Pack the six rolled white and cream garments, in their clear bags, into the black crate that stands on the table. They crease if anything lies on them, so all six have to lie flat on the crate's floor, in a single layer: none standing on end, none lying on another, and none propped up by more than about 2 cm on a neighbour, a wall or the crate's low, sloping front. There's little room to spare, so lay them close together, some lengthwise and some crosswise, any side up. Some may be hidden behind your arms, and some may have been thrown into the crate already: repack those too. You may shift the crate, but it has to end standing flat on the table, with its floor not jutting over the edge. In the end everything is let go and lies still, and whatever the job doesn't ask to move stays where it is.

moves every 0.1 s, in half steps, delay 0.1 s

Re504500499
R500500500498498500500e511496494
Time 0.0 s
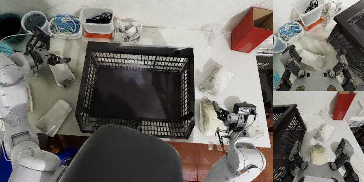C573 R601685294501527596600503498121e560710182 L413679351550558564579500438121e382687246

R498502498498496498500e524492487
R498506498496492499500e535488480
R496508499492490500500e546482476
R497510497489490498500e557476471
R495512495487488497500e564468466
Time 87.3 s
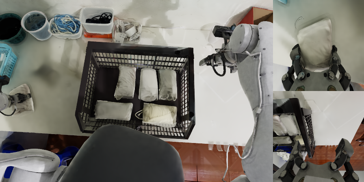C573 R581664324501598518600501491120e574595236 L346725304489594533595500533080e367600239

L500456498
L501432504
L502418510
L503444512
L503476512
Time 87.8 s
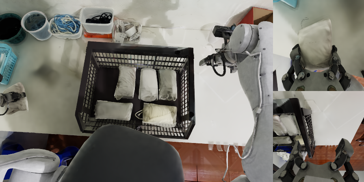C573 R581664324501598518600501491120e574595236 L345713303488594531594501533080e371593236

L504494507
L504494509
L502494508
L502494508
L501496506
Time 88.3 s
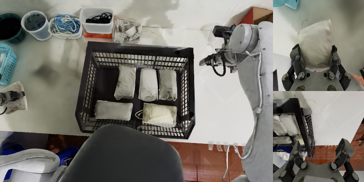C573 R581664324501598518600501491120e574595236 L345712303489594531594501533079e372592235

L501496506
L501498504
hold
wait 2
L523484503500502500490
L549468508500506500490
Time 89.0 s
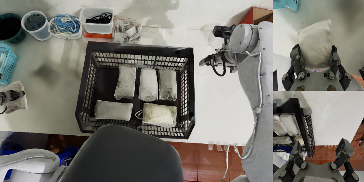C573 R581664324501598518600501491120e574595236 L346711304489594532595500533079e372591235

L566460511500510498490
L565460509498510498490
L563460507498508500490
L563460509500508500490
L563460509500510500490
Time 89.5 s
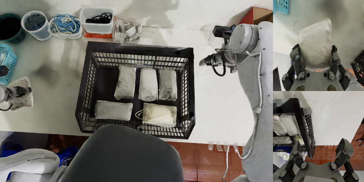C573 R581664324501598518600501491120e574595236 L361701306491594532596500526079e377585231

L563460509498510500490
L563460509498508500490
L565460509500508500490
L565462507500510502490
L565462507500510502490
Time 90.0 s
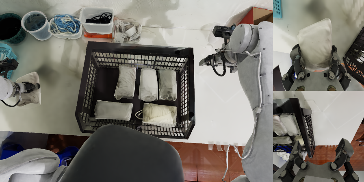C573 R581664324501598518600501491120e574595236 L376691309493594532598501519079e382580228

L565462507500508500490
L565462507500508500490
L565464507498510502490
L565464507498510502490
L567466506500508502490
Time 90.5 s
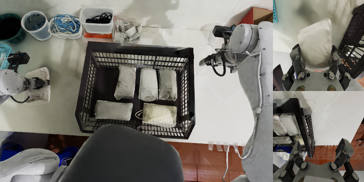C573 R581664324501598518600501491120e574595236 L392681311495594533599501513079e386577225

L566468504500508502490
L566470502500508502490
L566470504500508502490
L568472504499508504490
L568474504499508504490
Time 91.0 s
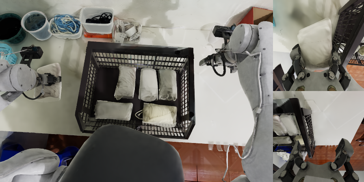C573 R581664324501598518600501491120e574595236 L407674312496594534600502507079e389575225

L568476504499508504490
L568476504500508502490
L569478506501508504490
L569482506499508504490
L571488507499508504490
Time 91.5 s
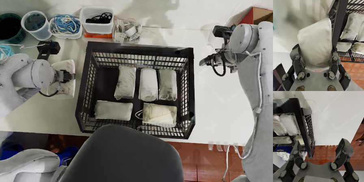C573 R581664324501598518600501491120e574595236 L426667313495594534600505501079e396572230

L571492507501506504490
L573496509501506504490
L573500509499506506490
L572508509499504506490
L572512511499504506490
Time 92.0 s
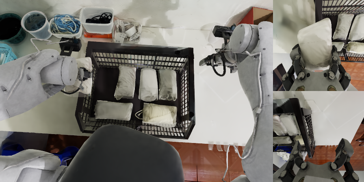C573 R581664324501598518600501491120e574595236 L444665315493594535600508497079e406569238

L568522512499504504490
L566530514499504504490
L558542514499504504490
L552550515499504504490
L540560514
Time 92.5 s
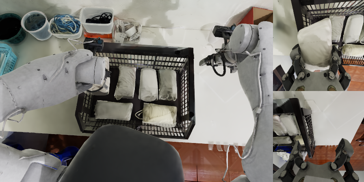C573 R581664324501598518600501491120e574595236 L461671319491593535599511494079e419569250

L532566516499500504490
L518572517e553524548
L512574518e547526547
L498574519
L492576518
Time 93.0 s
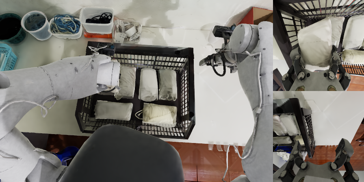C573 R581664324501598518600501491120e574595236 L468687324490593535599513493079e430575262

L479574517
L471570518500498500490
L465568520
L463568518498498498490
L472566514
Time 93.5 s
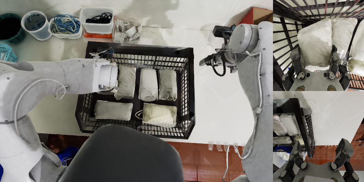C573 R581664324501598518600501491120e574595236 L463704329491593536599512494079e433583273

L482558510
L491550506
L493530504
L492524502
L493524504
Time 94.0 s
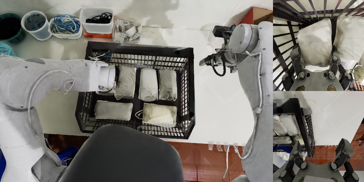C573 R581664324501598518600501491120e574595236 L460715331491593535599512494079e433590280

L492526502
L494522501
L494518501
L494518501
L494516501
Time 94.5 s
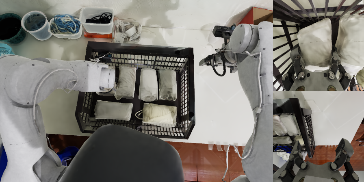C573 R581664324501598518600501491120e574595236 L460719332491593535599512494079e434593282

L494516501
L495514503
L494508501
L494504501
L496502501
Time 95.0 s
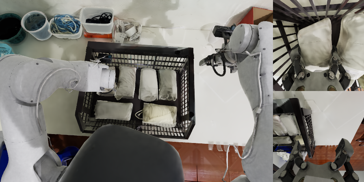C573 R581664324501598518600501491120e574595236 L460722332491593535599512494079e435595283

L496502499
L496502499
L496502499
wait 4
L500500500500500500514
L500500500500500500513
L501480496500500500511
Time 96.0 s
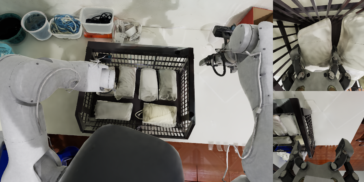C573 R581664324501598518600501491120e574595236 L459722332491593535599512494085e434594283

L505462493
L509434492
L514418487
L531420491
L548430494
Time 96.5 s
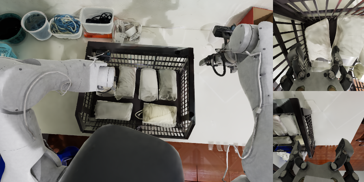C573 R581664324501598518600501491120e574595236 L460710330490593534599513494091e433586276

L551426497503502497500
L546414503505502497500
L526402507505504493530
L512394510504504491530
L486392513504502489519
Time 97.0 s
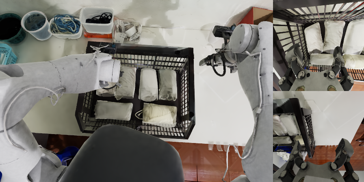C573 R581664324501598518600501491120e574595236 L469693329493593536599511493101e432578267

L471396516504502489500e430472448
L457408517501502487500e423480453
L452416514501502485500
L468448511502500491500
L489478506
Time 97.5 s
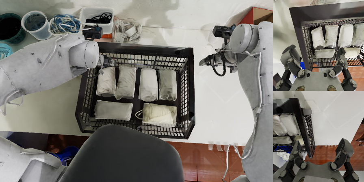C573 R581664324501598518600501491120e574595236 L460668332503593537599501490120e416572255

L502496500
hold
hold
hold
hold
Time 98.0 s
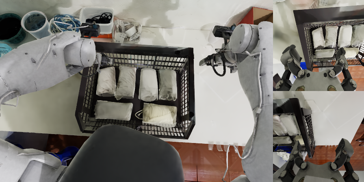C573 R581664324501598518600501491120e574595236 L460667333504593537600500490120e414571253

hold
hold
hold
hold
hold
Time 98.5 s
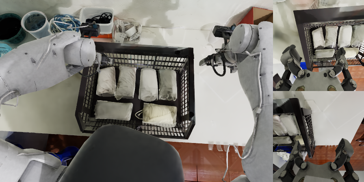C573 R581664324501598518600501491120e574595236 L460667333504593537600500490120e414571253

hold
hold
hold
hold
hold
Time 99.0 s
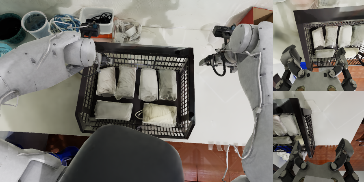C573 R581664324501598518600501491120e574595236 L460667333504593537600500490120e414571253

done
